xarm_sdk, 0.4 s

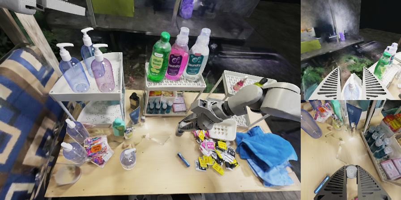R 509 -21 130, 15 41 -90, 94 -35 0, 31. L 719 397 563, 69 -56 -46, -63 -77 0, 65. Camera 248 234 753, 56 -14 -82, -11 -99 10
right.set_servo_cartesian([509.4, -21.4, 130.1, -180.0, -25.7, 69.8])
right.set_gripper_position(216)
left.set_servo_cartesian([719.5, 396.6, 563.1, -179.8, -62.5, -39.4])
left.set_gripper_position(457)

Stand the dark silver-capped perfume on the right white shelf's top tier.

right.set_servo_cartesian([514.6, -81.8, 196.6, -179.9, -25.7, 69.6])
right.set_gripper_position(0)
left.set_servo_cartesian([719.4, 396.4, 563.0, -179.8, -62.5, -39.4])
left.set_gripper_position(466)
